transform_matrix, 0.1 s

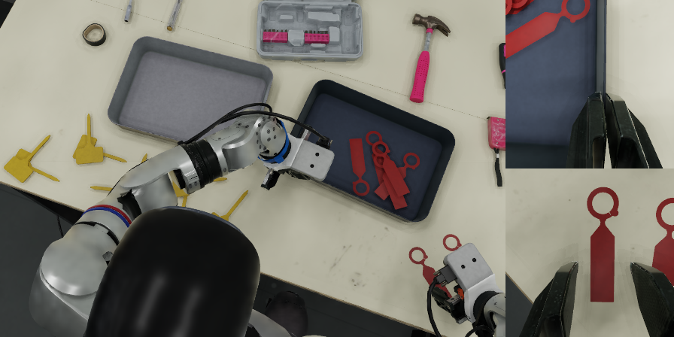R 196 -329 36, 31 36 -88, 73 -69 -3, 40. L 305 -68 38, 3 -54 -84, -98 13 -12, 3. Camera 15 -63 925, 29 9 -95, 30 -95 0
right matrix: 0.612 0.726 0.313 0.196 0.629 -0.687 0.364 -0.329 0.479 -0.026 -0.877 0.036; gripper: 0.040
left matrix: -0.176 -0.984 0.031 0.305 -0.831 0.131 -0.540 -0.068 0.528 -0.120 -0.841 0.038; gripper: 0.003

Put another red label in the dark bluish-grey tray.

right matrix: 0.599 0.736 0.317 0.196 0.639 -0.677 0.365 -0.329 0.483 -0.016 -0.875 0.010
left matrix: -0.175 -0.984 0.030 0.305 -0.831 0.132 -0.540 -0.068 0.527 -0.120 -0.841 0.039; gripper: 0.000
